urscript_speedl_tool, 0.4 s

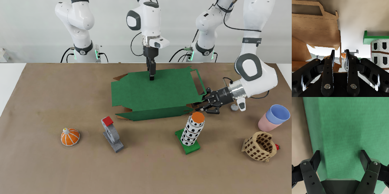R 40 765 679, 2 92 -38, 12 -38 -92, 76. L 262 786 508, -82 57 -7, 14 9 -99, 29. Camera 878, 2 81 58, 100 -2 0

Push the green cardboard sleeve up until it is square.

speedl(in_tool([0.000, 0.000, 0.000, 0.00, 0.00, 0.00]), a=5) # right
rq_move(37) # right
speedl(in_tool([-0.044, 0.000, 0.050, 0.00, 0.00, 0.00]), a=5) # left
rq_move(167) # left
